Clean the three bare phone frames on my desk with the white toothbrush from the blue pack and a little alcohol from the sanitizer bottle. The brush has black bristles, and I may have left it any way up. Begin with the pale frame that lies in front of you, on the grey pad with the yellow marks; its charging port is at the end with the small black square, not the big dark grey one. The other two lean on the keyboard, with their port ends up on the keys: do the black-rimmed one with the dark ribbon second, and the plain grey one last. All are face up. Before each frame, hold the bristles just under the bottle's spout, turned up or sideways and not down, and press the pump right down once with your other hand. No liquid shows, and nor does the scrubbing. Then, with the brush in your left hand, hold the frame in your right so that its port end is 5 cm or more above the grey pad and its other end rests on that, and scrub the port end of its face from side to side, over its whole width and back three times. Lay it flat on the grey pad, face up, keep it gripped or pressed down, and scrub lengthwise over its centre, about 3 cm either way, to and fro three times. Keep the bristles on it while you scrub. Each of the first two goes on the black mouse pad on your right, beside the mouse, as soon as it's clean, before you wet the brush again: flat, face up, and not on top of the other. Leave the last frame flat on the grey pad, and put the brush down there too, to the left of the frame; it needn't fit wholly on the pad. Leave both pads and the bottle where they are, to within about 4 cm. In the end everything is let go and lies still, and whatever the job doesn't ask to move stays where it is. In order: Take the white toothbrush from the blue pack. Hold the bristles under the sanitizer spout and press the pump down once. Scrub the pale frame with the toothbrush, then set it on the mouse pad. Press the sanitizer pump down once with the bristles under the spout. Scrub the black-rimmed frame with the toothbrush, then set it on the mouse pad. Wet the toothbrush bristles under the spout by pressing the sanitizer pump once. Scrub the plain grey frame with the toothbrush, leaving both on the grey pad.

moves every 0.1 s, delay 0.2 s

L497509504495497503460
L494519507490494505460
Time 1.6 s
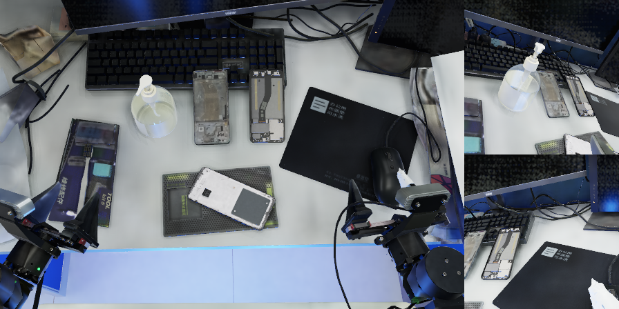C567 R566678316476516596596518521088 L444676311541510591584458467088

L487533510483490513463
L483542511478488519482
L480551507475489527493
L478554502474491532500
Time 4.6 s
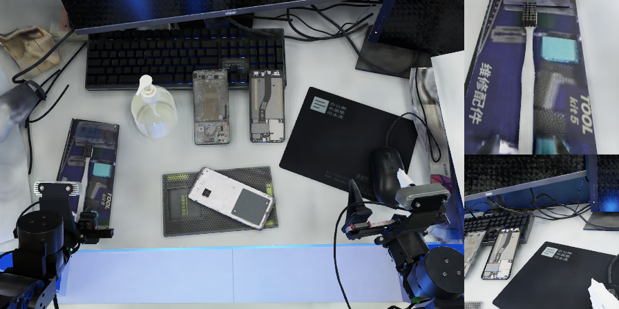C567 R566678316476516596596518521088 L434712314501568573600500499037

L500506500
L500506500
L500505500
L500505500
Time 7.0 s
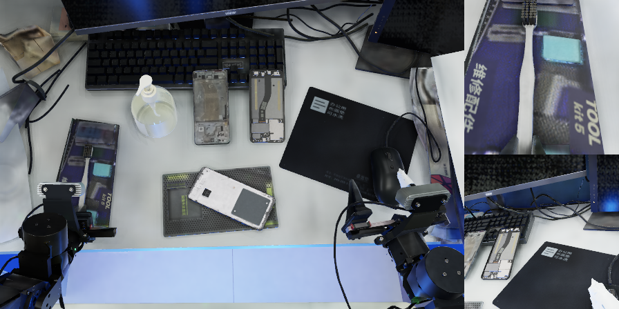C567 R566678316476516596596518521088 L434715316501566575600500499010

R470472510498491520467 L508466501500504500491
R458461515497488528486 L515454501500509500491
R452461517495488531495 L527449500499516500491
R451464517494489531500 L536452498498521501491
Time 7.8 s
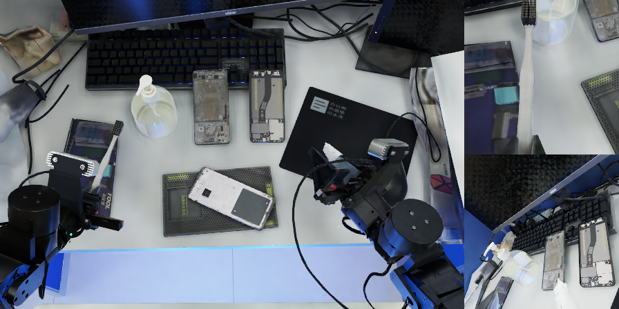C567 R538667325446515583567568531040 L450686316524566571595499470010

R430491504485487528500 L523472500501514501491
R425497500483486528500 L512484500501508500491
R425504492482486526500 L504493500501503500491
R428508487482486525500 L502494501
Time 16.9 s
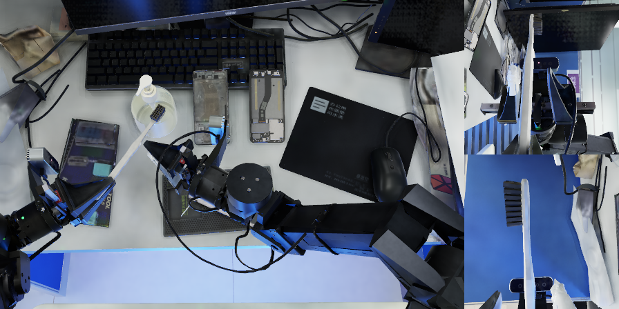C567 R476670327414504551507600504035 L459670313585504552506400497007

R506510526527493462479 L485520503510500541494
R505511525527493463500 L487522501510501541494
R506512524527492463500 L488518502512501541494
R507511525527492463500 L489514503512501541494
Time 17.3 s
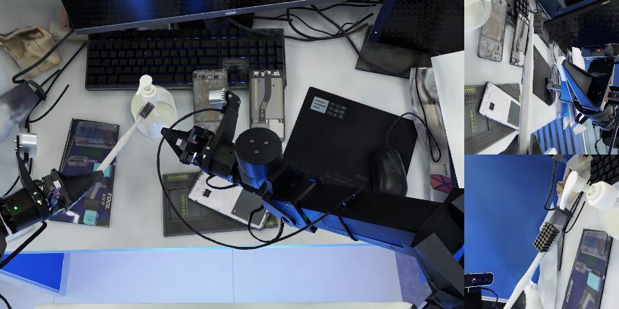C567 R479670337416524549545582536000 L453674316575536555551415485007

R507513526527493461500 L489514504513501542494
R508513529528493460500 L489515505513500543494
R509512528527494463500 L491513509511500536494
R509511526525494465500 L493509514509499529494
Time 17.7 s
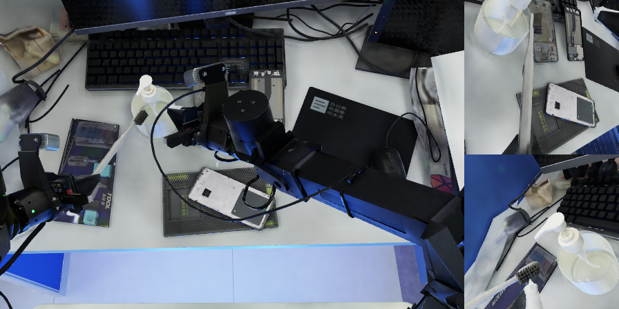C567 R481671347426542553567538564000 L451680318551560562586456473007

R506508516516496477500 L497504516506499517494
R504506507507498488500 L500498516504499507494
R502504503502499495500 L501496510502500502494
R501503502 L501496505
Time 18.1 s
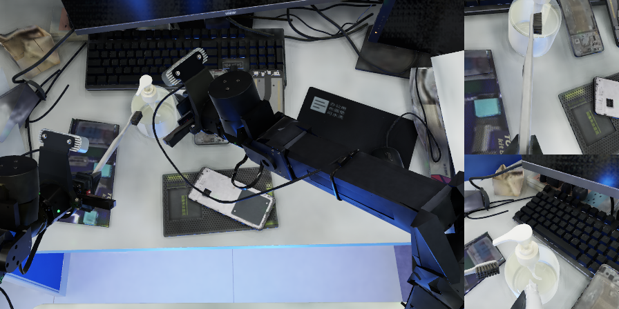C567 R483673353436550559569502573000 L450683322534567566594481471007

R500503502 L500497502
R500503501 L500498501
R500503501 L500498501
R500502501 L500498501
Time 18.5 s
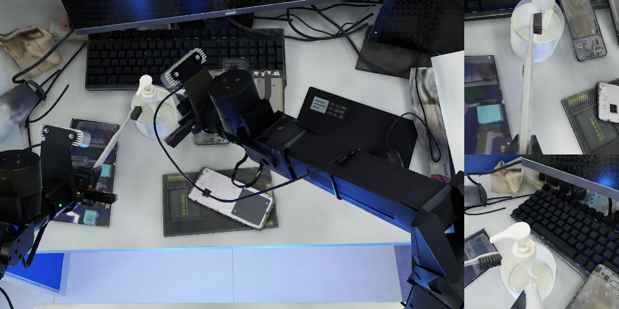C567 R483674353437550559569501573000 L450683323534567566594481471007

L500498501
L500498501
hold
hold
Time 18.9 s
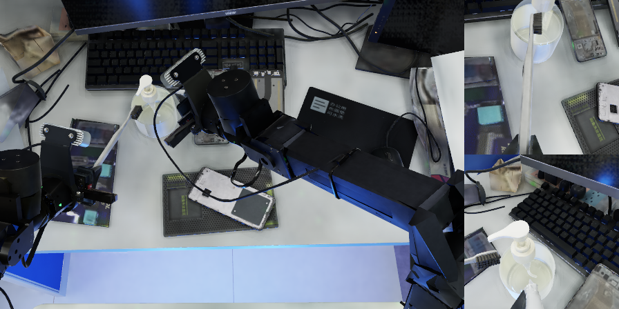C567 R483674353437551559569500573000 L450682323534567566594482471007

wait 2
R497500502 L502500501502499499494
R494501504 L505499503504499499494
R479501512 L505500503504499499494
R465502520 L504501502503499498494
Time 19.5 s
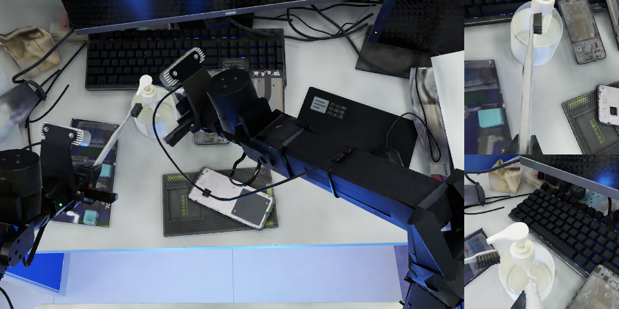C567 R482674354437551559569500573000 L451681324534565568594482470007

R461505521 L501501501
R466509519
R481517511498500499500
R493523503497500498500 L500502499
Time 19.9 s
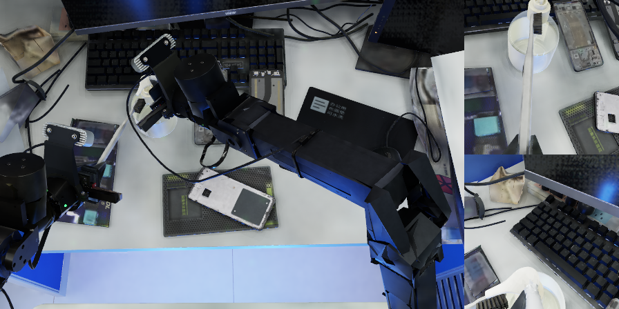C567 R468676363437551559568499573000 L452681325535562570594482470007

R502534496494500495500 L500502499
R507546491490500492500
R511557486487500489500
R514569483485500486500
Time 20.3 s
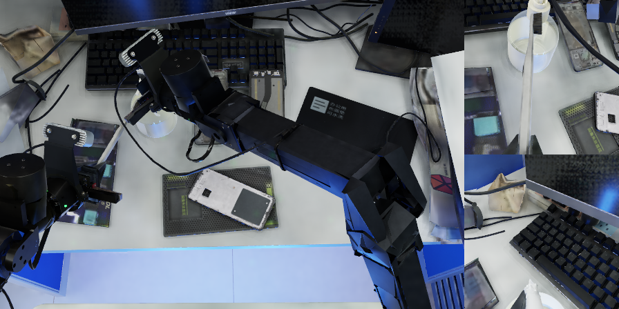C567 R465676365436548560568499573000 L452682325534562570594482470007

R516571482484500485500
R517569481484500485500
R517566481484500485500
R517565481484500485500
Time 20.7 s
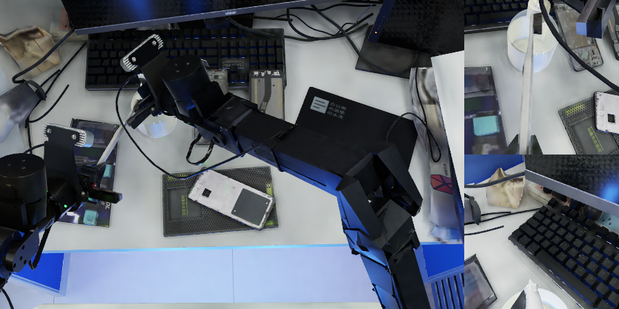C567 R465680365436548560568499573000 L452682324535562570594482470007

R517565480483500485500
R517565480483500485500
R517565480483500484500
R517565480483500484500
R518565480484500485500
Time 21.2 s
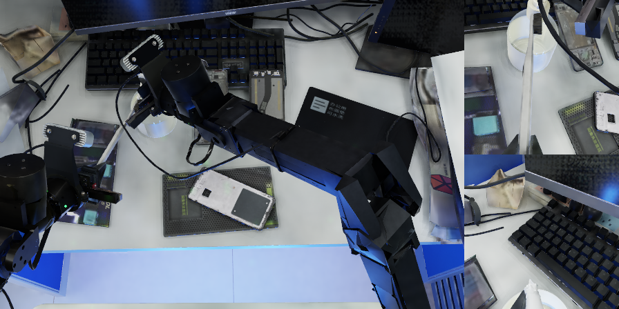C567 R465680365436548560568499573000 L452682324535562570594482470007

R518565480484500485500
R517564480484500485500
R517564480483500484500
R518564480483500484500
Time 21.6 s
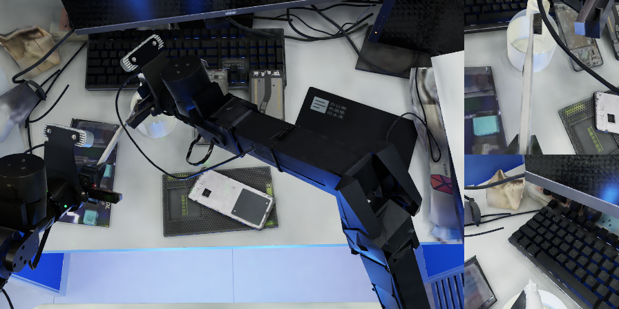C567 R465680365436548560568499573000 L452682324535562570594482470007

R518565480483500484500
R518565480483500485500
R518565480484500485500
R515551484486500487500
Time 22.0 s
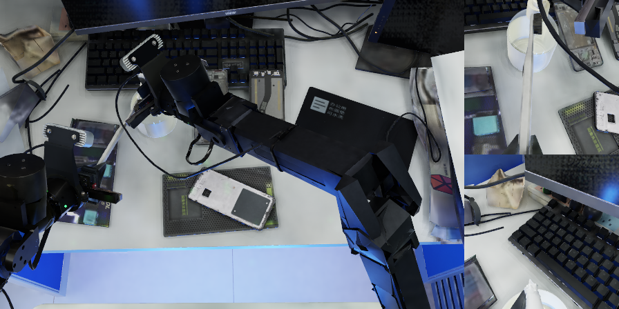C567 R465680365436548560568499573000 L452682324535562570594482470007

R512536487489500490500
R508515493493500494500
R503493499497500499500
R507486495498500499500
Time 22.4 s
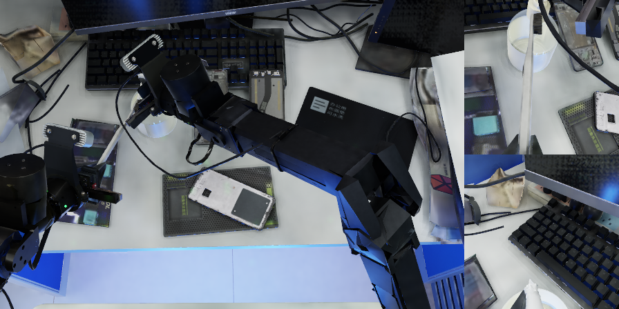C567 R465680365437549560568499573000 L452682324535562570594482470007

R510483491498500499500
R525498476497499497500
R537502464498498498500
R538513460496495496540
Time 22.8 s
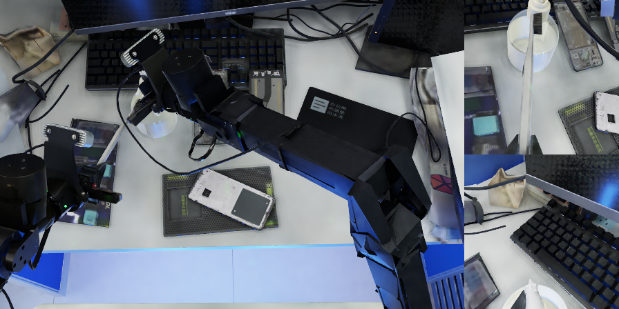C567 R468676362437552559568499573000 L452682324535562570594482470007

R533521461495492493540
R533532458493489490540
R536538454491488488540
R538540453491487488540
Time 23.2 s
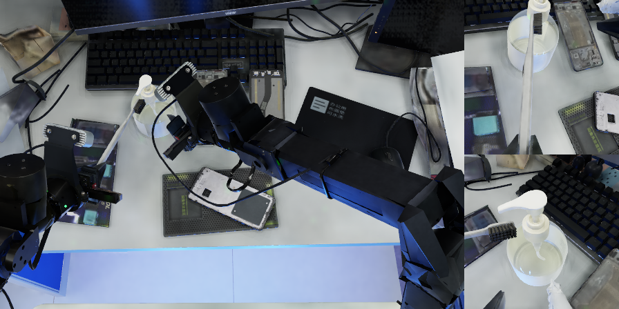C567 R485684346439562549562499578044 L452682324535562570594482470007

R538540453491487488528
R536540454491487488511
R535540454491487488500
R524532467493491492500
